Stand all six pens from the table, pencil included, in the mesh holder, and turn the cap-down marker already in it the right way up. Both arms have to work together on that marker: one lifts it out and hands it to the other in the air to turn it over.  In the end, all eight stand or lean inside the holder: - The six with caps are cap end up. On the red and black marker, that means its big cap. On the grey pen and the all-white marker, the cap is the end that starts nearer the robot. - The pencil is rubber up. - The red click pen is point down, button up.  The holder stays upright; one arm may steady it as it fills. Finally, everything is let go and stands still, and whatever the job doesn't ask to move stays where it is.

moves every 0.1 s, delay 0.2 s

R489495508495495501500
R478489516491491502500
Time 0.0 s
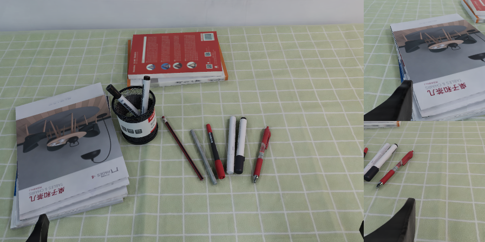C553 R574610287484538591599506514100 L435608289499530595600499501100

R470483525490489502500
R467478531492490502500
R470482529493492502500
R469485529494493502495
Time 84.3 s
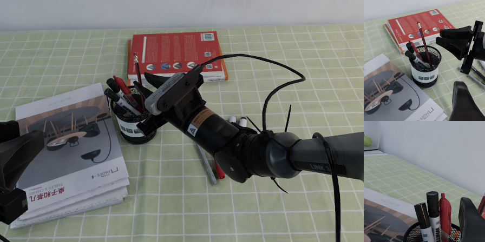C553 R479598349430504571569479569018 L459565295537543582591499460026

R500499503511497475500
R502499503511496475500
R504500502511496475500
R506500502511496474500
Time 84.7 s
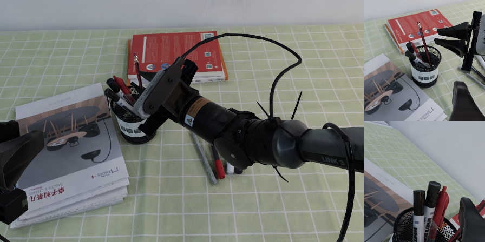C553 R478598349430518569555452568018 L459565295537543582591499460026

R507501501510496474500
R508502501510495474500
R510503500510495475500
R511504500509495475500
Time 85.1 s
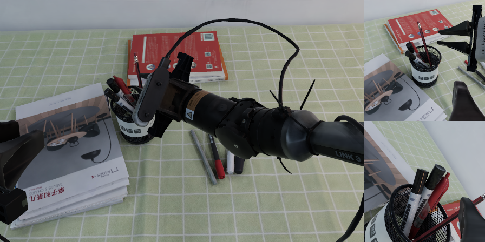C553 R480598348432529568538435566018 L459565295537543582591499460026

R513505500509494475500
R514506499509494474500
R516507499508494474500
R517507499508494474500
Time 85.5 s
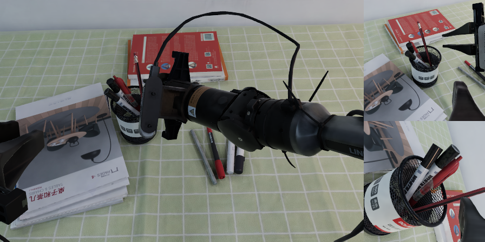C553 R483601346437542565510421561018 L459565295537543582591499460026

R518508498507494475500
R519508497507493475500
R520509496506492475500
R521511495505492474500
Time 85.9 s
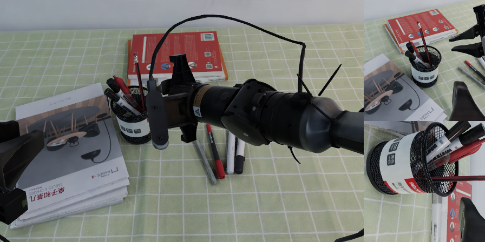C553 R489604345446554564484418555018 L459565295537543582591499460026

R522513494504492474500
R523514494503492475500
R524514493503491475500
R525515491502491474500
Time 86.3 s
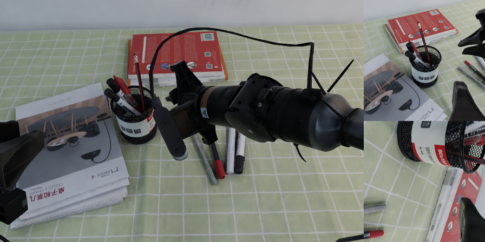C553 R496607342456565562458424550018 L459565295537543582591499460026

R527517490501491474500
R529519489500490473500
R530521488499490473500
R531521487499490473500
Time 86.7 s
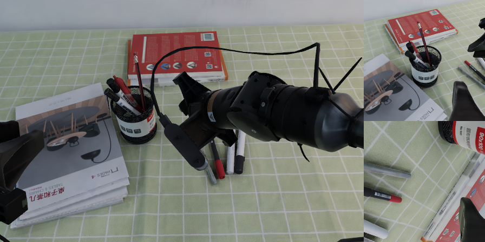C553 R503611339467574559435437543018 L459565295537543582591499460026

R532521486498490473500
R533521486497490473500
R534521486496489473500
R534520485495489474500
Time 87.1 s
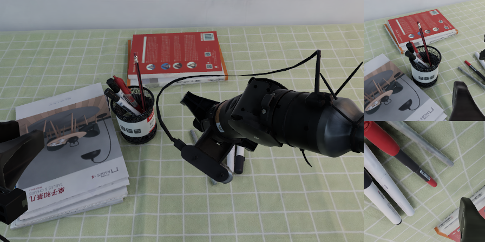C553 R511617335482582554416458536018 L459565295537543582591499460026

R525514490497492481500
R524513490497493483500
R522512491497493484500
R523512490496493484500
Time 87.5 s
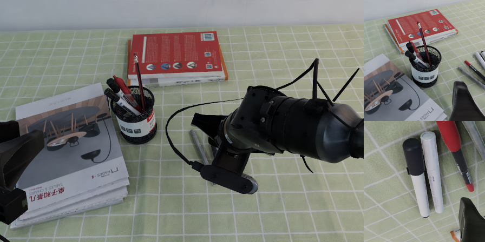C553 R519621331494587549407478528018 L459565295537543582591499460026

R519509493497495487500
R515510494497497490500
R512511496498498491500
R511512496498498492500
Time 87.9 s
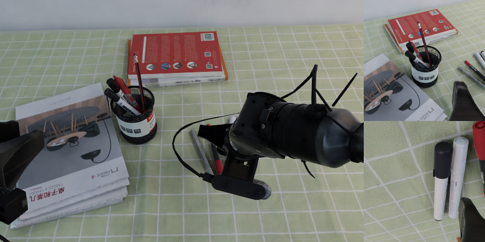C553 R523624329500588547403488523018 L459565295537543582591499460026

R511514497498498492500
R512515497498498492500
R511515497498498492500
R510514497498498493500
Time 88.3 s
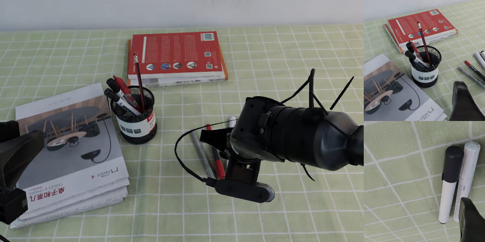C553 R524626328503589546403493521018 L459565295537543582591499460026

R508511497498498494500
R507509498498499495500
R507507499499499496500
R506507499499499496500
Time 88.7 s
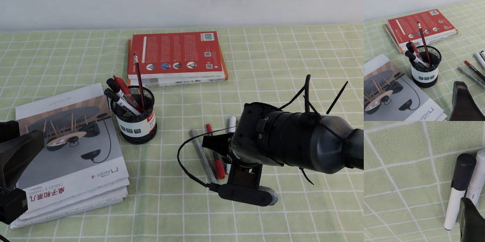C553 R526628327505589545402495520018 L459565295537543582591499460026

R506506499499499496500
R506505500499500496500
R506506500499500496500
R506505500499500496500
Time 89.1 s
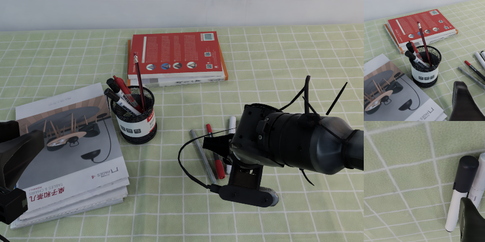C553 R526628327506589545402496520018 L459565295537543582591499460026

R505505500499499496500
R505505500499499496500
R505505500499499497500
R505505500499500497500
R505505500499500497500
R505505500499500496500
R505505500499500496500
R505505500499500497500
R505505500499500497500
R505505500499500497500
R505505500499500497500
R506508500499500497500
R507511500499500496500
R508513500499501496500
R507515500499501496500
R507512500499500497500
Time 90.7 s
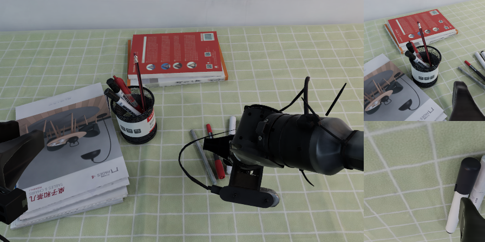C553 R526629327506589545402497519018 L459565295537543582591499460026

R506509501
R505507501
R505506501
R506506501
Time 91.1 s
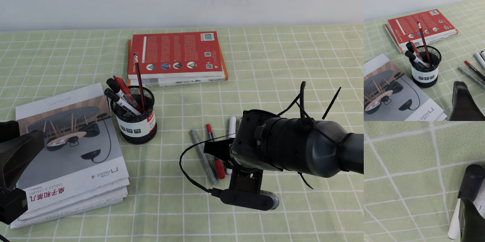C553 R526631327506589544402497519018 L459565296537543582591499460026

R506506501499501497500
R506506501499501497500
R506506501499501497500
R506505501499500497500
R506505501499500497500
R505504501
R505504501
R505504501
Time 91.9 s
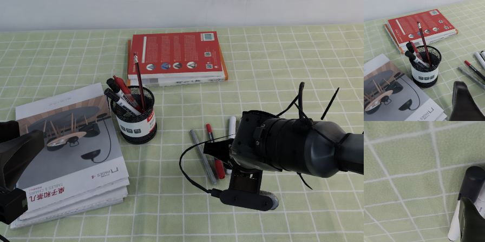C553 R526631326506590544402498519018 L459565296537543582591499460026

R504503501
R504502501
R504502501
R504502501
R504502501
R504502501
R503502501
R502501500
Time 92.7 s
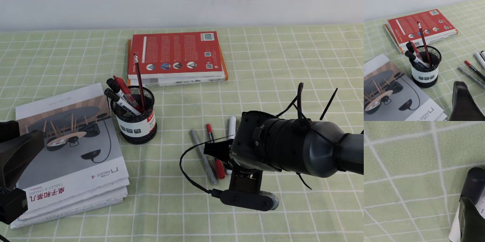C553 R527632327507590544402498519018 L459565296537543582591499460026

hold
R500501499
R499502499
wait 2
R499503499
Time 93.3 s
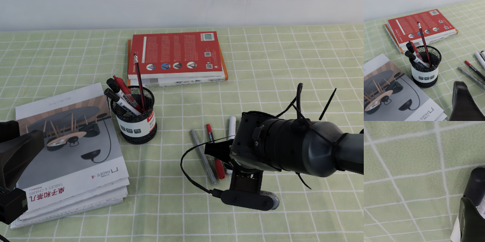C553 R527632327508590544402499519018 L459565296537543582591499460026

R499506499
R498508499
R498509499
R498510499
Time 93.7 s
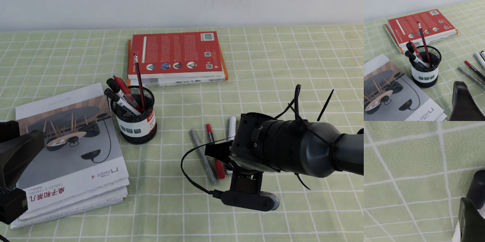C553 R528634327509590543402501519018 L459565296537543582591499460026

R498510499
R499509498
R500511497
R501513496
